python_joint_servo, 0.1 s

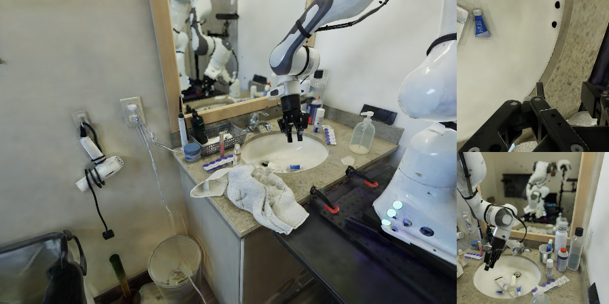R joints -29 22 23 -127 1 116 -100, 403 -15 99, -49 20 -85, -87 -9 48, 44. Camera -99 616 512, 72 -46 -52, -55 -84 -1
arm.servo_j([-0.511, 0.383, 0.393, -2.210, 0.012, 2.021, -1.738])
arm.gripper.move(0.044)

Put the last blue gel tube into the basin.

arm.servo_j([-0.510, 0.380, 0.394, -2.207, 0.013, 2.015, -1.737])
